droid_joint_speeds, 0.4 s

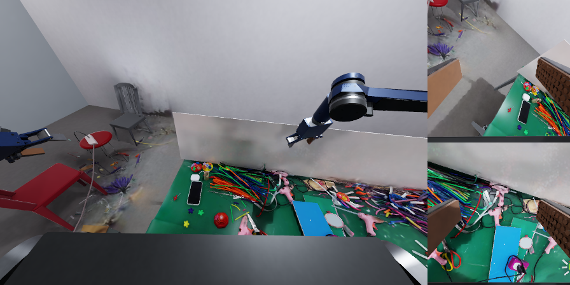R joints 11 19 -120 -96 -82 -121, 480 -393 393, 33 -17 -93, 9 -97 21, 75. L joints -70 -92 -152 100 -105 157, 336 525 511, 77 1 -64, 34 -85 41, 75. Torso joints 149. Base. Camera 16 -1 822, 74 0 -68, 1 -100 1

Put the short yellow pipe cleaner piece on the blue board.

[-0.53, 0.92, 0.40, -0.20, 0.28, -0.17, 0.00, 0.00, 0.00, 0.00, 0.00, 0.00, 0.00, 0.00, 0.000, 0.001, 0.000, 0.002]
